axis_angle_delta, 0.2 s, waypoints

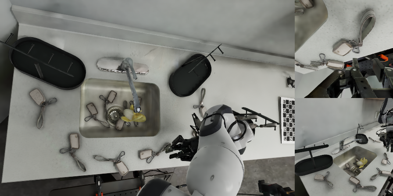R 318 -201 230, -28 61 -74, -78 -59 -19, 30. Camera 441 204 1018, 15 -36 -92, -4 -93 36

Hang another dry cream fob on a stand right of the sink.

position: 0.3 1.3 -2.1; rotation: 0.74 -0.57 -0.35 2.6; gripper: 3.1
